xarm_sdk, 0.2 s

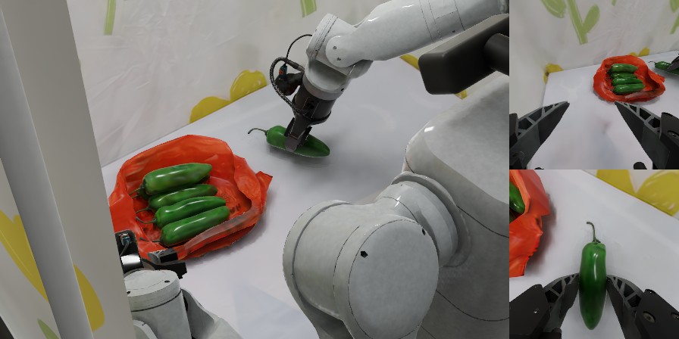R 484 -150 40, 27 13 -96, 46 -89 0, 40. L 358 296 141, 78 -23 -58, -29 -96 -2, 79. Camera -296 558 1035, 55 -43 -71, -61 -79 0
right.set_servo_cartesian([484.2, -149.6, 40.0, 179.7, -17.2, 27.2])
right.set_gripper_position(430)
left.set_servo_cartesian([357.8, 296.0, 141.1, -178.1, -54.7, -18.3])
left.set_gripper_position(850)

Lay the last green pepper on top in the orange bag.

right.set_servo_cartesian([487.2, -127.0, 85.0, 179.1, -18.9, 31.1])
right.set_gripper_position(218)
